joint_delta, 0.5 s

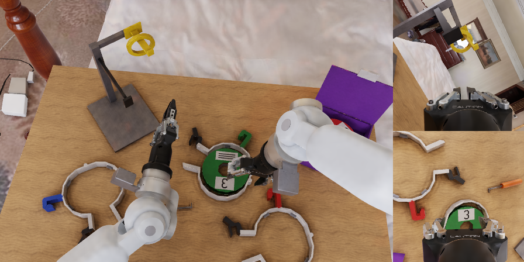R joints 65 68 -121 90 -4 39 -16, 506 -96 198, 3 28 -96, -4 96 28, 72. L joints 41 -66 12 -103 -78 -32 -36, 647 101 273, 100 1 -1, 1 -45 89, 14. Camera 154 -41 1076, 47 8 -88, 16 -99 0

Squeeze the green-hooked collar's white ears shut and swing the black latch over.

R482543507465909309293509 L434641533418493818406495
